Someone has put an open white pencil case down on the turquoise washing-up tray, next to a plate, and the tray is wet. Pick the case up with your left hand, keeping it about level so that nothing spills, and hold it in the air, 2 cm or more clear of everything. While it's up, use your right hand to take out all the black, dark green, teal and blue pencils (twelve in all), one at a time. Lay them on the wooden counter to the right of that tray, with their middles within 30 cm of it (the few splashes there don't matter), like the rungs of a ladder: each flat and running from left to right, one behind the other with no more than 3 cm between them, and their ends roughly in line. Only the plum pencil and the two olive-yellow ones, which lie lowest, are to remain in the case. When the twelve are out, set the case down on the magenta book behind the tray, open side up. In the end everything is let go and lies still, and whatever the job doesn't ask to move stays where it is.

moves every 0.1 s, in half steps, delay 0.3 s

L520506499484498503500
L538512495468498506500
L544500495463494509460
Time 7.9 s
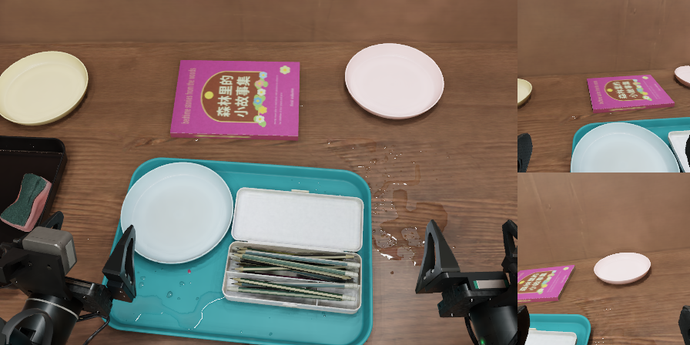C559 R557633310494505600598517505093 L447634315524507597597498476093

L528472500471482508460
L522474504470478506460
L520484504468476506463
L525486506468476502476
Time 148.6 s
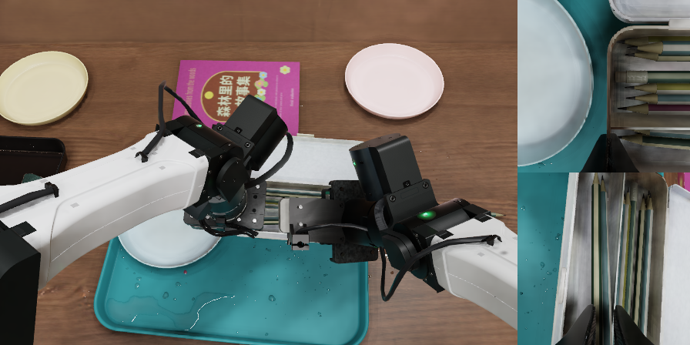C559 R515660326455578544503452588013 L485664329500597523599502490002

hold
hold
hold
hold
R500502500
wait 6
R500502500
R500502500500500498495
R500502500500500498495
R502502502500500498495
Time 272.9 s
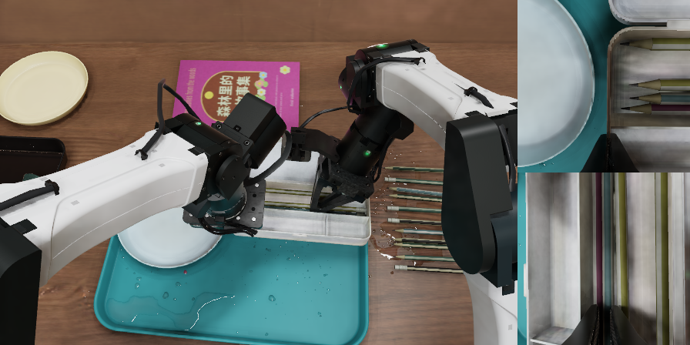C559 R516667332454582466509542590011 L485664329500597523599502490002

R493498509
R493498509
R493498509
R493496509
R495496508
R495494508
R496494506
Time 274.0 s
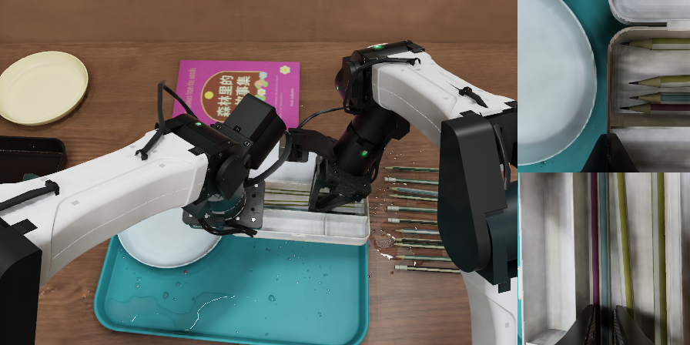C559 R515667333455582466509542590014 L485664329500597523600503491002

R500496502
R500496502
R500496502
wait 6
R500500500502500502495
R500502502500500502495
R502502500500500500495
R504502500500500500495
R504504500500500498495
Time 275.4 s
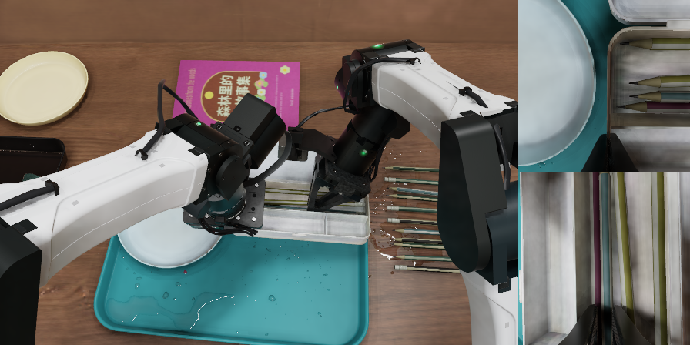C559 R515667333454582466509542590010 L485664329500597523600502491002

R502504498
R504502500
R504504500
R504502500500500498508
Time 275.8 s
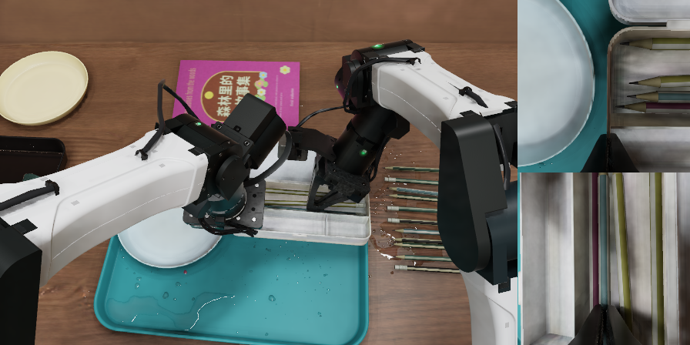C559 R515667333454582467509542590004 L485664329500597523599502490002

R502502498
hold
R502504498
R504502500
R504502498
R502502498
hold
R504502500
R502502498
R502502498
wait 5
R502498498
R500496500502500502500
R500490500
R498486500
R498482502504500502500
R496476504506500502500
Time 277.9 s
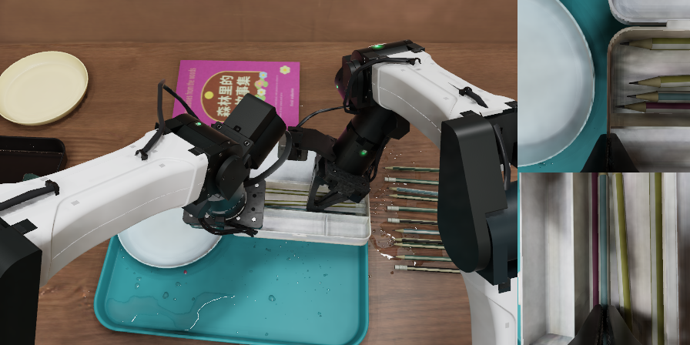C559 R515667333454582467509542591004 L485664329500597523599502490002

R496476504506500502500
R496478504506500502500
R494478502
R494478502
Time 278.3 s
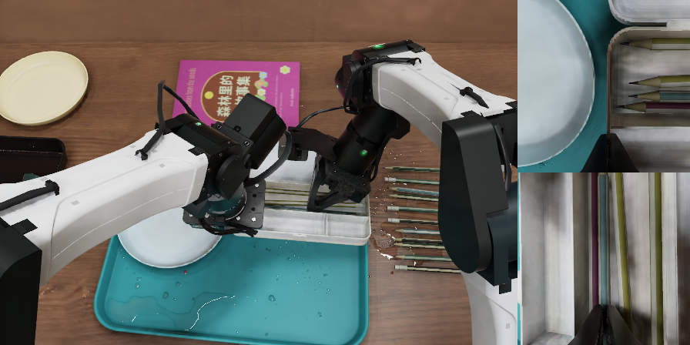C559 R515667333454582467509541591004 L485664329500597523599502490002

R494478502
R492478501
R492478501
R492484501
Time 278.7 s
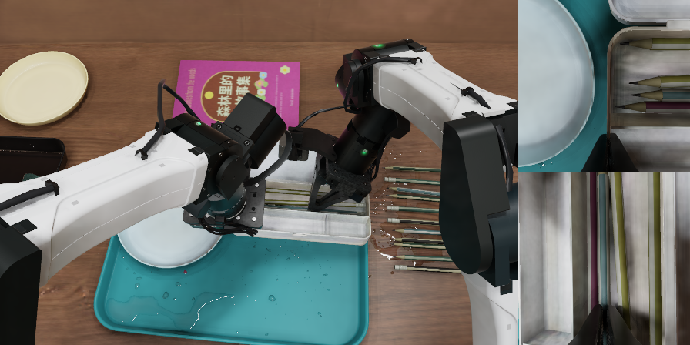C559 R516667333455583468509540591004 L485664329500597523599502490002

R492490501
R492496499
R492496501
R494498500
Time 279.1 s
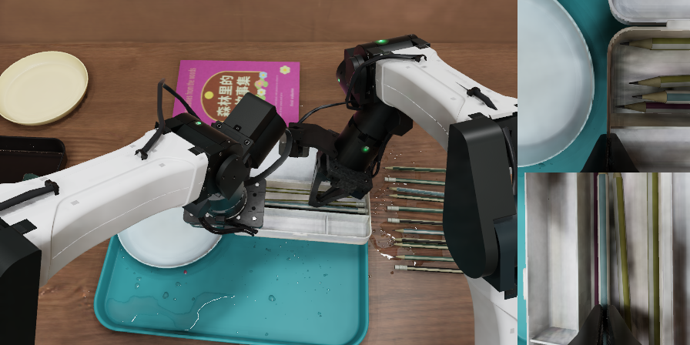C559 R516665334455584470509538592004 L485663329500597523599502490002

R496498502
hold
hold
hold
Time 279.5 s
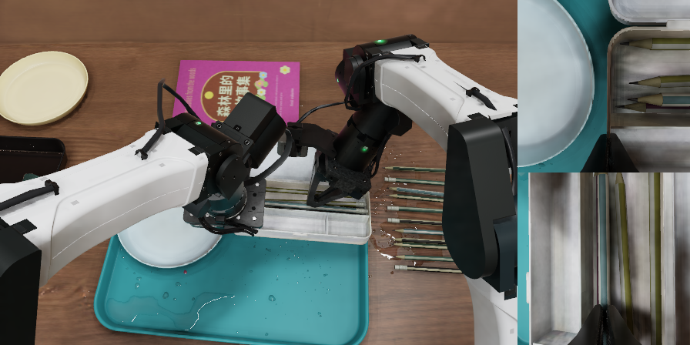C559 R515664334454583470509538592004 L485663329500597523599502490002

hold
R500492504502500500500
R500484506506500502500
R499474510510500503500
R499462512514500503500
R501456514518500505500
R503454516518500505500
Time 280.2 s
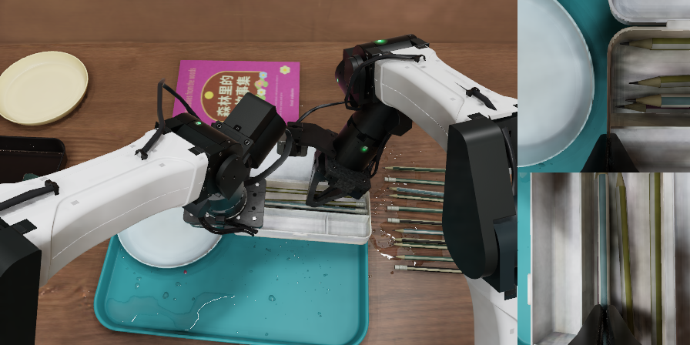C559 R514664334453583470508538592004 L485663329500597523599502490002

R533458510522500500500
R561462506526502496500
R558474500522500494500
R574482502527502488500
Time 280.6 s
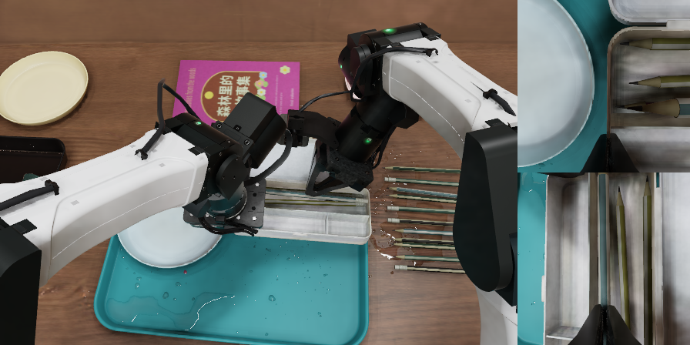C559 R514657335452584477508531595004 L485663329500597523599502490002

R583490504531500486500
R572496499523500484500
R580500500515500487500
R588512497505498490500
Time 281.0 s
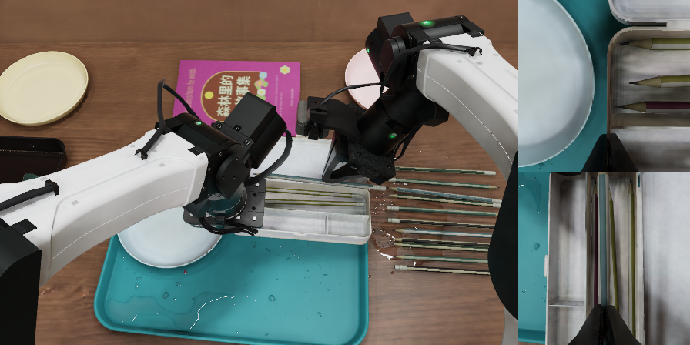C559 R521651336451587491509516598004 L485663329500597523599502490002

R604520498501498490500
R580518496501496492500
R574518498499494492500
R580516502499494492500
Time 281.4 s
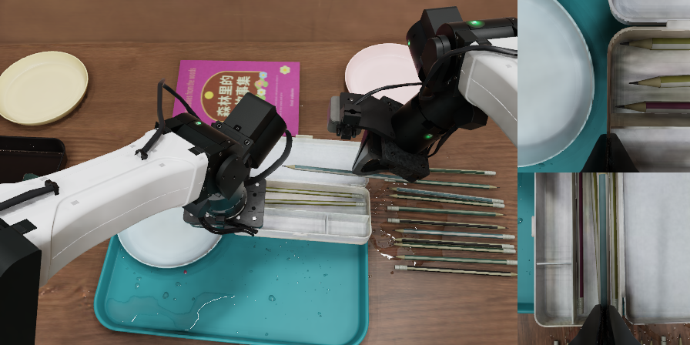C559 R530648338453588500511506599004 L485663329500597523599502490002

R597516511499494492508
R577518516501496492500
R500500500500500500500
R500500500500500500508
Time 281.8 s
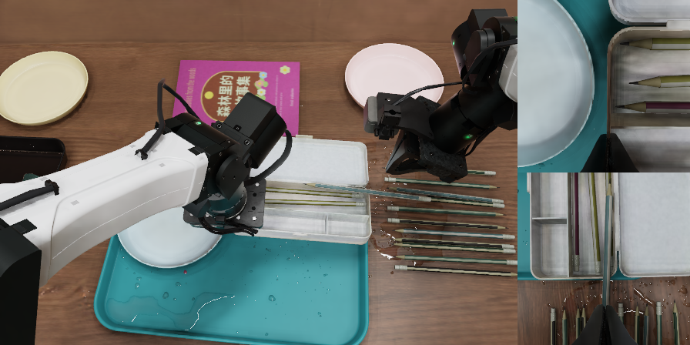C559 R542649338455589500512506599002 L485663329500597523600502490002

hold
R512500499
R510502501
R510502501
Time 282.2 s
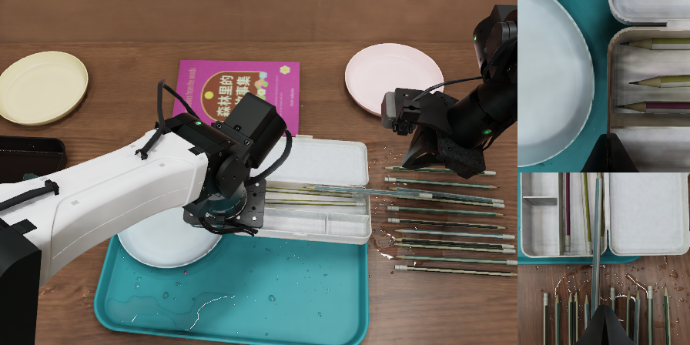C559 R548648339455589502512504599000 L485663329500597523600502490002

R492514497501504488521
R471528492502506478521
R475528486498508478511
R481538481493508482500
R497548486493508486500
R501554486493506486500
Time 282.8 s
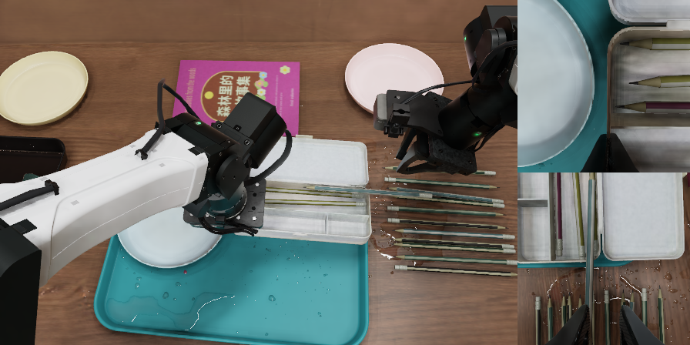C559 R546649340458590505513500599020 L485663329500597523600502490002

R501542486493504488500
R501538488495502492500
R505536490495502492500
R505538488494502494500
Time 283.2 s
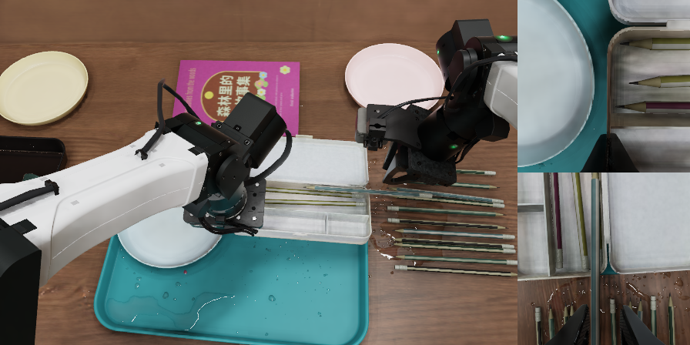C559 R542654339462593505515500599021 L485663329500597523600502490002

R505536490494502494500
R505534488494502494500
R503536488494502494500
R505538488494500494500
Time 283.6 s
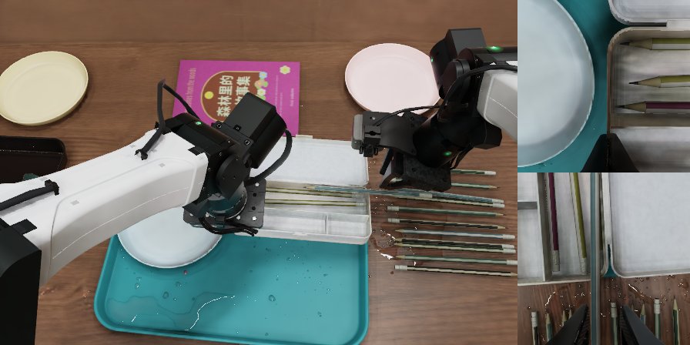C559 R541658339464593506515500599021 L485663329500597523600502490002

R505538488494500494500
R505532488494500494500
R505530488492500495500
R505526488492500495500
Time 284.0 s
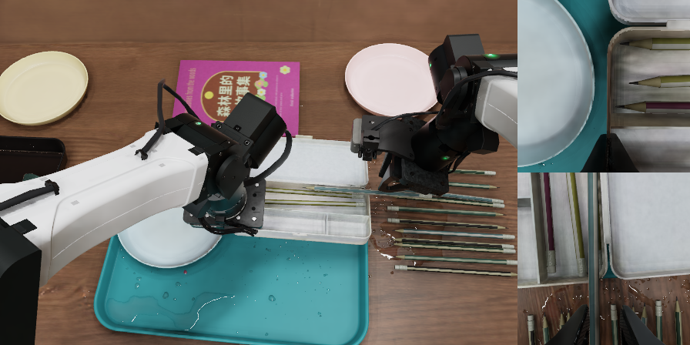C559 R541660339464593507516499599021 L485664329500597523600502490002

R505526490492500495500
R505526490492500495500
R505526490492500495500
R503526490494500494500
R501520490494500496500
R502512496
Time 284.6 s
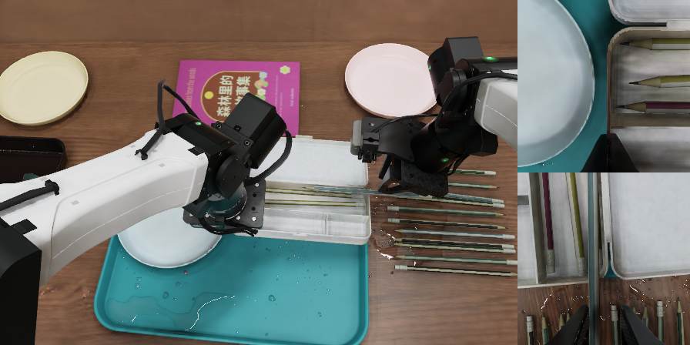C559 R542661339464593507516499599021 L485664329500597523600502490002

R502504500
hold
hold
hold
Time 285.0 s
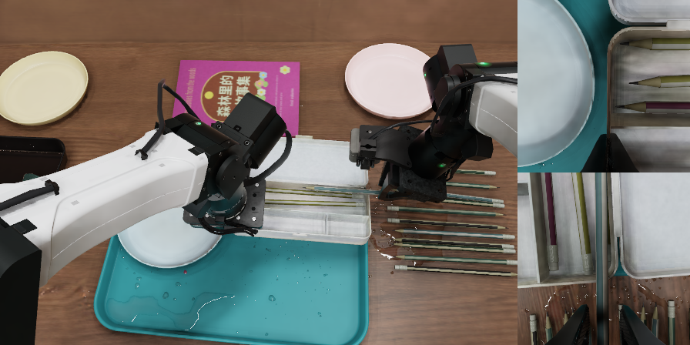C559 R542664337466594504516502599021 L485664329500597523600502490002

R500500500500500500495
R500500500500500500495
R500500500500500500491
R500500500500500500492
R500500500500500500494
R500500500500500500495
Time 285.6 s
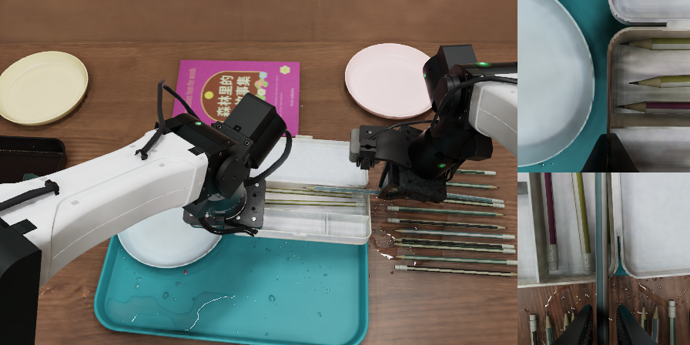C559 R542664337466594503516502599016 L485664329500597523600502490002

R500500500500500500495
R500500500500500500495
hold
hold
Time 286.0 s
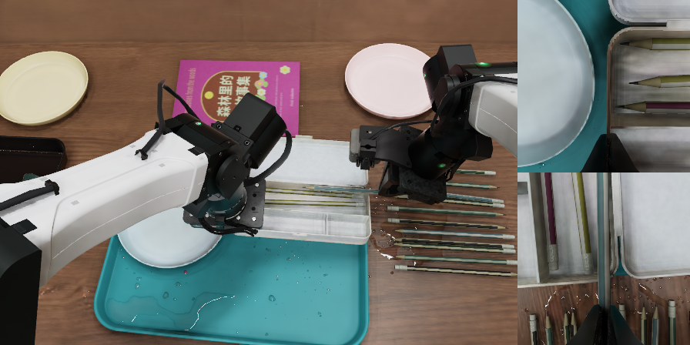C559 R542664337466594503516502599006 L485664329500597523600502490002

R500500500500500500505
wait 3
R500492500502500500500
R500484500504500500500
R500466502510500499500
R500448500514500501500
R530446504512500501500
R559450508510498503500
R581460516506496504500
R560462526510494503500
R553474532510490505500
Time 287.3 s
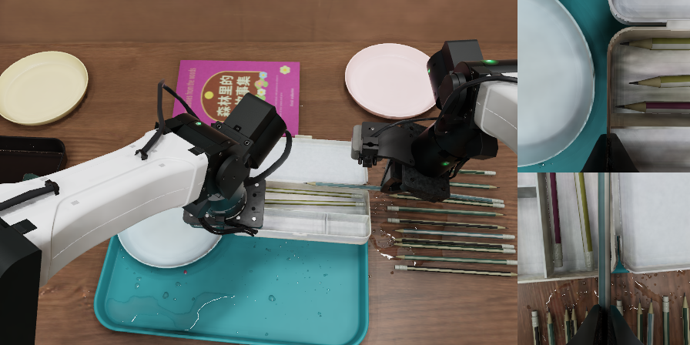C559 R544661337466594505516500599006 L485664329500597523600502490002

R559486532507488508500
R573488541505490508500
R557486534506492506500
R549490540508490505500
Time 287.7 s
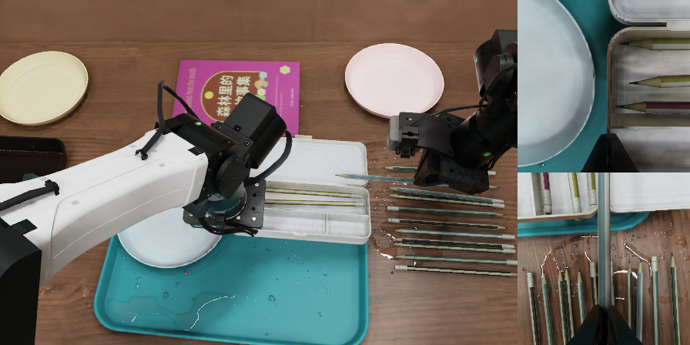C559 R555658339466594505517501599006 L485664329500597523600502490002

R550494546507490508500
R562504558507490508500
R549502540506492506500
R539508545508492505500
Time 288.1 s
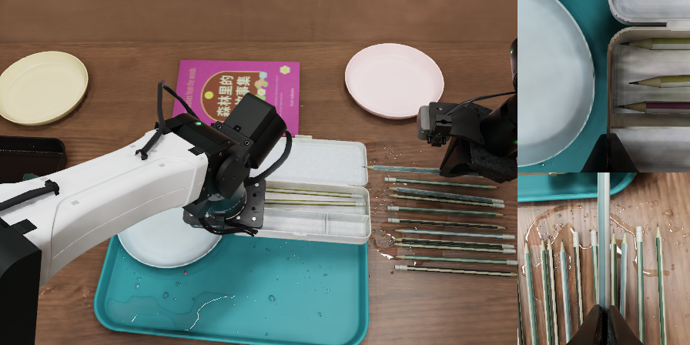C559 R565659343464593503515502599006 L485664329500597523600502490002

R534514554506492506500
R541526565507492508500
R531520544504494506500
R521528539506494506500
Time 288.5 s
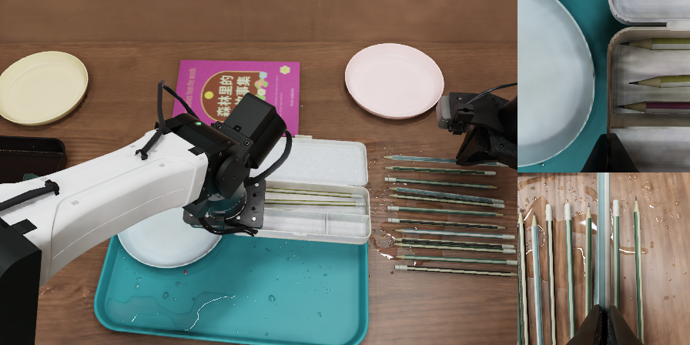C559 R573663350463593502513503599006 L485664329500597523600502490002

R513528537508496503500
R511536539506496504500
R509536535506498504500
R508520531508498503500
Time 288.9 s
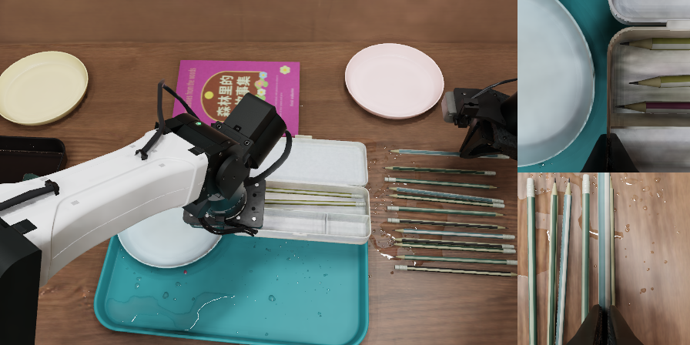C559 R578669357461592501512504599006 L485664329500597523600502490002

R506512526508498503500
R504508526510498501500
R504510522508498501500
R501510518506498504500
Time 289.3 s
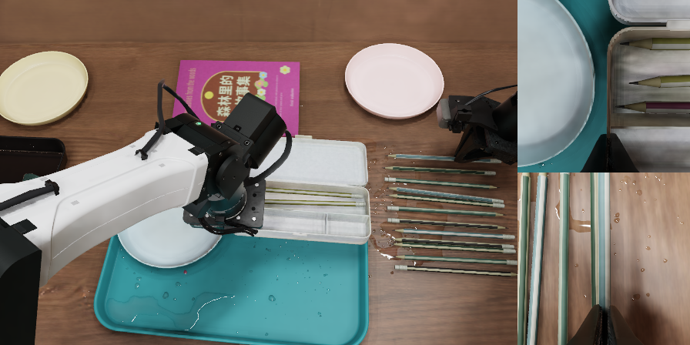C559 R579678360461592499511506599006 L485664329500597523600502490002

R501510514506498504500
R501504516508498503500
R501502514506498504500
R499506510
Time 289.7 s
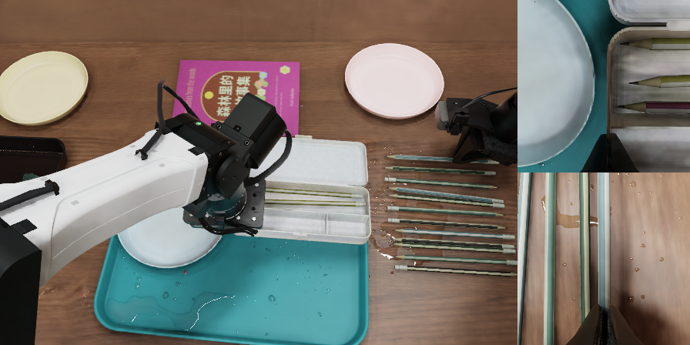C559 R579681361461592500511505599006 L485664329500597523600502490002

R499510510
R499504510506498504500
R501496510506498504500
R499494508504498504500
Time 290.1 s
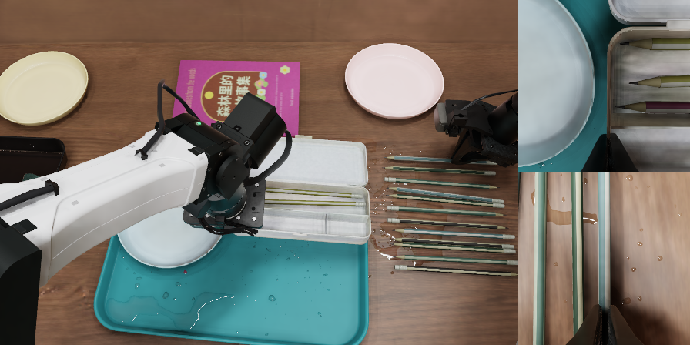C559 R579683362461592500511505599006 L485664329500597523600502490002

R498494506
R501494508504498502500
R501494508506498502500
R499496508
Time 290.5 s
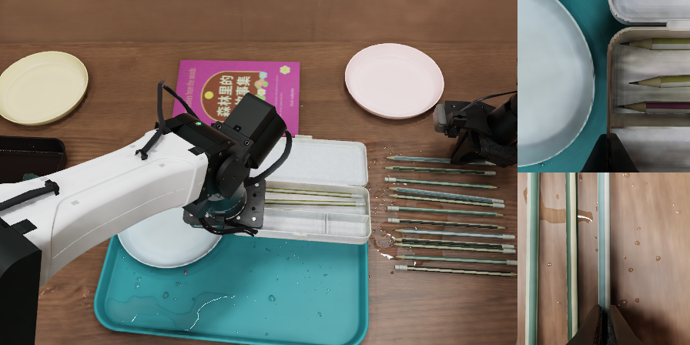C559 R580683362461592501511504599006 L485664329500597523600502490002

R498496506
R500496502
R500496502
R502496502
R502496502
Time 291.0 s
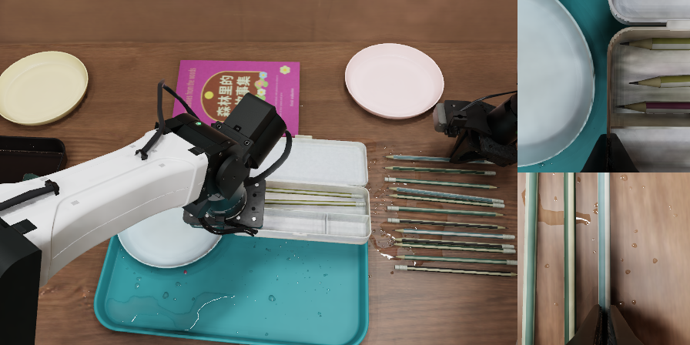C559 R579683363460592502510502599006 L485664329500597523600502490002

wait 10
R502498502500500500514
R502498502500500500509
hold
R500504496
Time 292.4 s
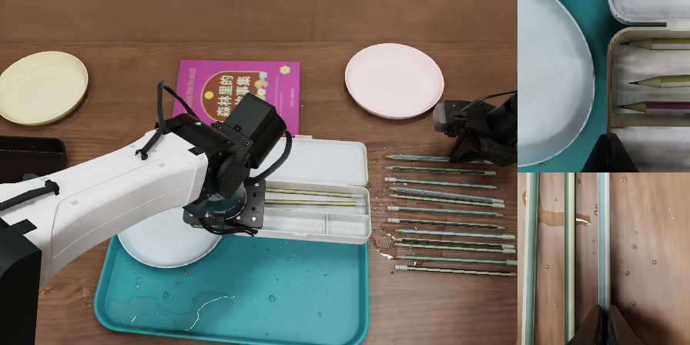C559 R579683363460592502510502599008 L485664329500597523600502490002

R498504496
R498504496
R498504496
R500490500502500500500 L497500508
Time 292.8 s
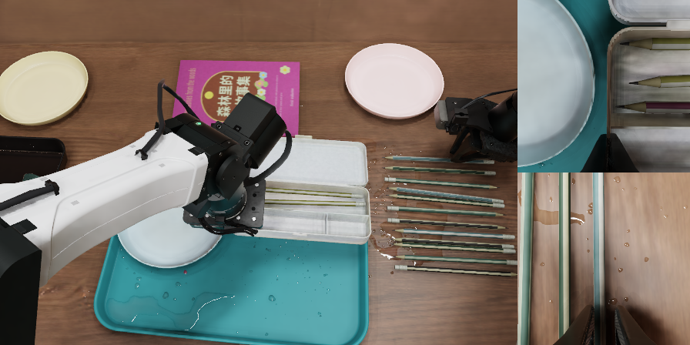C559 R580682364460592503510501599015 L485664329500597523600502490002

R500476504506500500500 L493502517
R503452510512500497500 L485502539502502498500
R505426516516500495500 L476502560
R506402498516508499500 L474502578504500498500
R509390481514516501500 L478500586
R505394466508522505500 L482498584506502498500
R509410455505526508500 L480498586506504498500
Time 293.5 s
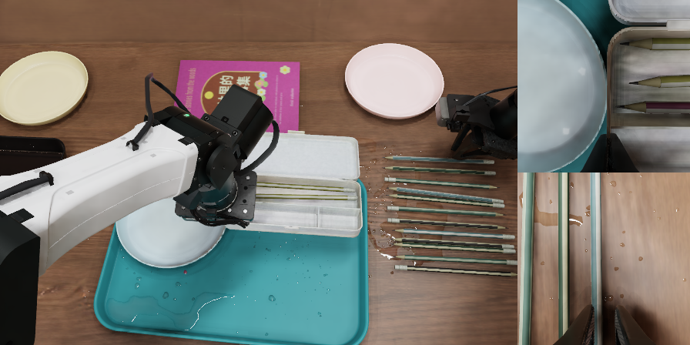C559 R580679365461592506510498599015 L482664333500597522600502491002

R506428443501528510500 L479498590504504496500
R508436439499528512500 L477498592504504496500
R509438437501528512500 L473500592
R511442435503528512500 L472502588502504498500
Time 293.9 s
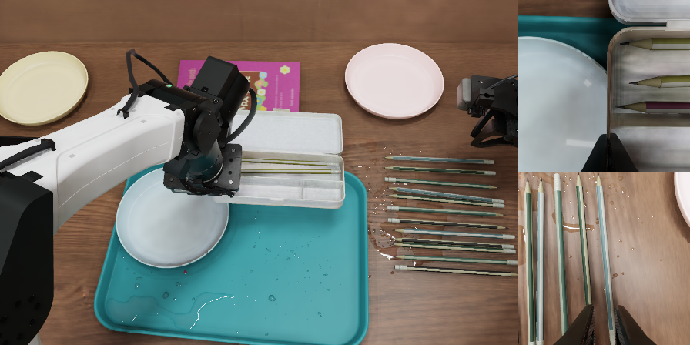C559 R582664359460591514520494598015 L477664345501597524600501492002

R511444431503528512500 L471504590
R504460452503520508500 L481504564
R504464450501520508500 L481506564502502498500
R506470439501522510500 L479506570
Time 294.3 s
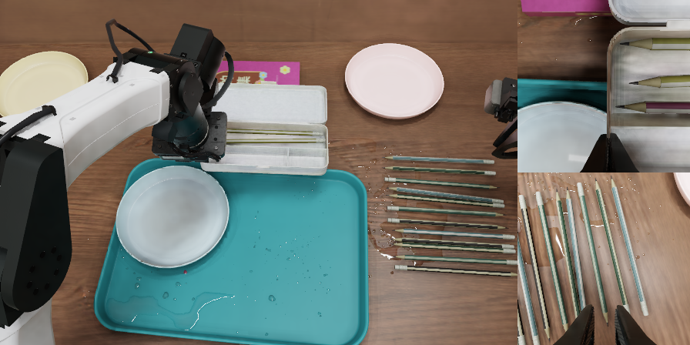C559 R585656349458589519534496594015 L472664359502597525600500493002

R510468425501524510500 L474508584504502496500
R516464421503526510500 L468514585
R514466421503526510500 L470518580
R512474423503524512500 L475520574502502496500
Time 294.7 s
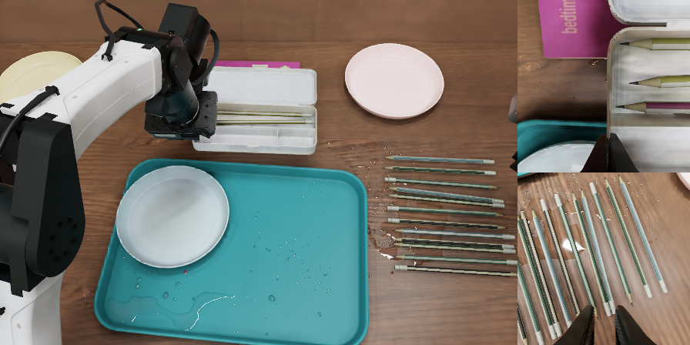C559 R587652341457587523542497590015 L469665368502597526600500492002

R511480429501522512500 L481520564
R505486437501520510500 L486518549
R500488444501516510500 L489516541
R494490450501512508500 L492514533
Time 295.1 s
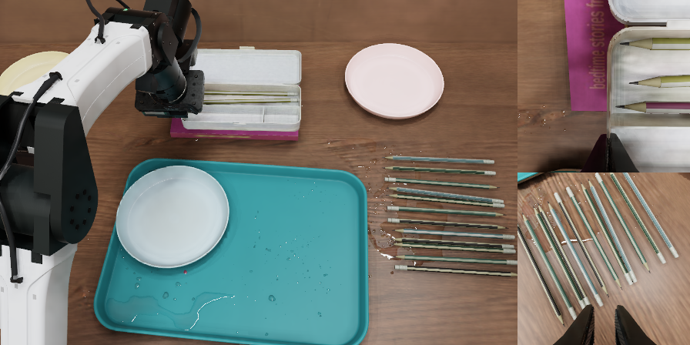C559 R593647327458585532557498582015 L462667382503596527600499493002

R493490458501508508500 L492512529
R491492465500506506500 L492512525
R488494475 L496510520
R485496483 L495514518
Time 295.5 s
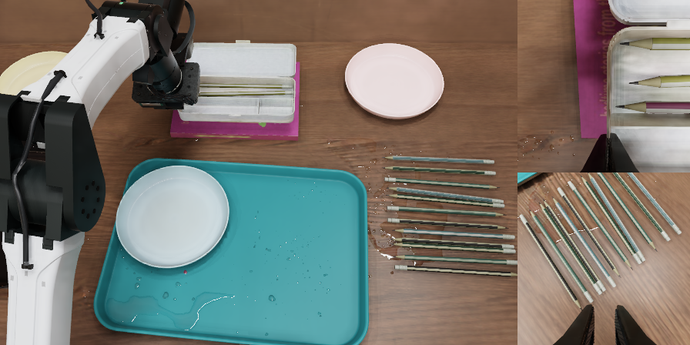C559 R596646320458583536565500576015 L461669387503596527600499493002

R483496487 L495516518
R485498489 L492520521
R485498489 L490520521
R485498489 L491520517
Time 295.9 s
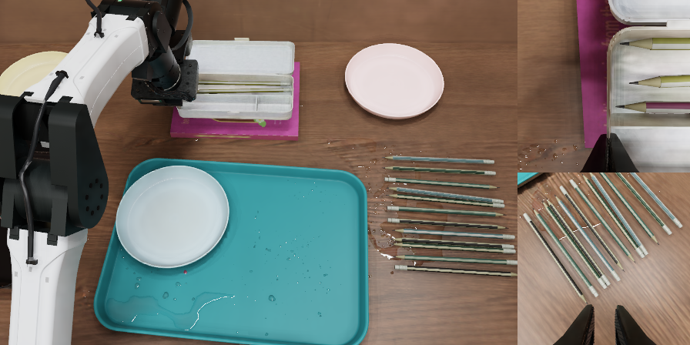C559 R597645317458583538567500574015 L460669389503596528600499493002

R487496491 L495518512
R494498494 L499514510
R496500498 L499512510
L499512510
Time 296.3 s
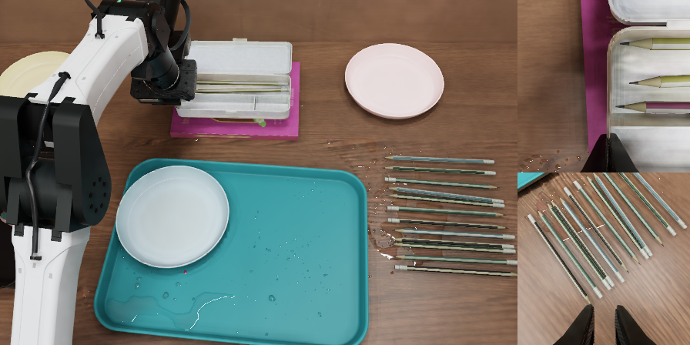C559 R595645316457583537567501575015 L459671391503596527600499493002

L499512510
L499512510
L499510508
L498504506
